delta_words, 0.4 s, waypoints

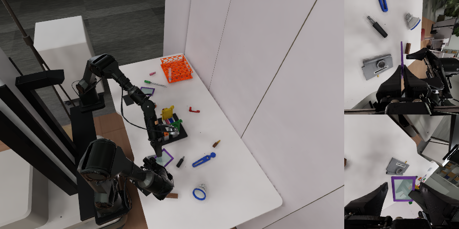R -66 860 390, -15 73 67, -67 -57 47, 79. L -57 847 449, 22 69 -69, 14 -72 -68, 4. Camera 959, 0 78 63, 100 0 0

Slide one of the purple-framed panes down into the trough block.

R left 3 down 5 away 1 tipnear 3 ccw 13 tipright 8 open 1 L left 1 up 26 away 95 ccw 16 tipleft 18 close 4
